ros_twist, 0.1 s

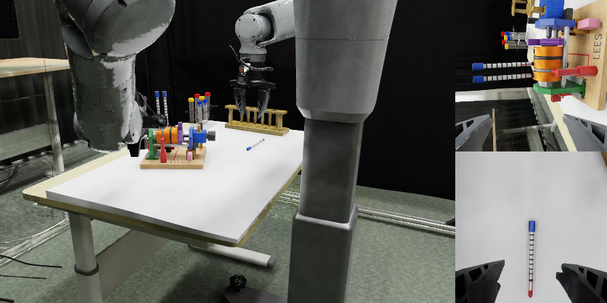R 294 -356 117, 0 2 -100, 100 -7 0, 49. L 433 7 153, 39 -88 -26, -12 23 -97, 59. Camera -139 736 389, 41 -85 -32, -90 -43 0

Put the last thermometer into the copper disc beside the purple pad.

right_twist: {linear: {x: 0.004, y: -0.007, z: -0.117}, angular: {x: 0.00, y: 0.00, z: 0.00}}
right_gripper: {position: 0.050}
left_twist: {linear: {x: 0.000, y: 0.000, z: 0.000}, angular: {x: 0.00, y: 0.00, z: 0.00}}
left_gripper: {position: 0.060}
